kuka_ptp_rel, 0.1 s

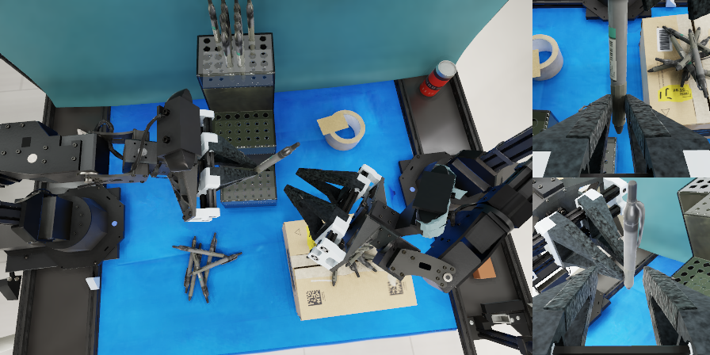R joints 35 -6 16 -96 77 123, -43 -40 394, 66 75 3, 71 -60 -37, 32. L joints -1 -19 18 1 29 0, -5 28 360, 0 -87 -49, -100 1 -1, 8. Camera -146 18 779, 29 -3 -96, -11 -99 0

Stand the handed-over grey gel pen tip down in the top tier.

R: PTP_REL {A1 -0.81, A2 0.30, A3 -0.08, A4 -0.26, A5 -0.69, A6 0.28}
R: GRIP(31.4)
L: GRIP(0.0)
